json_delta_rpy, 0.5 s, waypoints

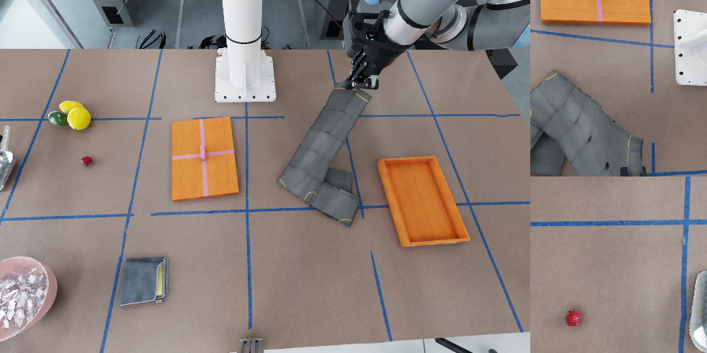R 438 -711 219, -5 12 -99, -2 -99 -12, 88. L 372 272 356, -22 -15 -96, -97 0 22, 12. Camera 848 4 825, -42 6 -91, 5 100 4

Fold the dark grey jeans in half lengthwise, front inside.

{"right": {"position": {"x": 0.0, "y": 0.1, "z": 0.0}}, "left": {"position": {"x": 130.5, "y": -5.1, "z": 148.9}, "rotation": {"roll": -2.5, "pitch": -2.0, "yaw": 2.6}, "grip": 0.00}}
